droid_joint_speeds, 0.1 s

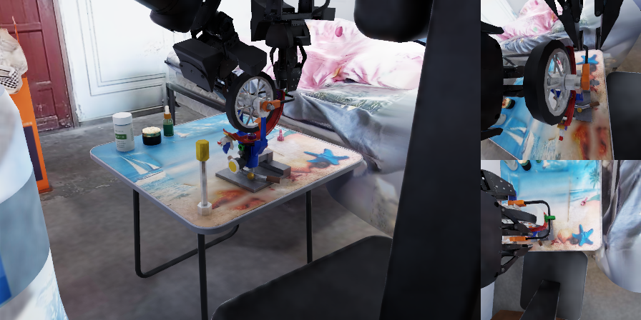R joints -95 -19 109 -114 74 -70 14, 287 -47 232, -4 2 -100, -100 3 4, 17. L joints -80 43 -114 -112 -34 0 -34, 420 16 199, 28 -48 -83, -1 87 -50, 20. Camera -349 657 461, 69 -61 -40, -66 -75 0

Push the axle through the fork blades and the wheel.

[0.10, -0.38, -0.10, 0.07, 0.00, 0.18, -0.40, 0.47, 0.00, 0.00, 0.00, 0.00, 0.00, 0.00, 0.00, 1.00]
